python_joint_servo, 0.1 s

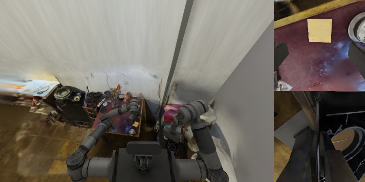R joints 40 110 -76 -115 -166 22 45, 256 -259 332, -18 -1 -98, -55 -83 11, 2. L joints -151 -103 153 -93 -58 121 24, 418 65 443, 1 0 -100, -92 40 -1, 68. Camera -98 15 1470, 65 3 -76, 2 -100 -2
right.servo_j([0.697, 1.918, -1.327, -2.006, -2.891, 0.388, 0.777])
right.gripper.move(0.002)
left.servo_j([-2.637, -1.798, 2.668, -1.627, -1.015, 2.120, 0.413])
left.gripper.move(0.068)

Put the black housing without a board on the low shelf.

right.servo_j([0.524, 1.902, -1.397, -2.067, -2.891, 0.179, 0.502])
right.gripper.move(0.000)
left.servo_j([-2.561, -1.781, 2.702, -1.647, -0.941, 2.094, 0.437])
left.gripper.move(0.069)
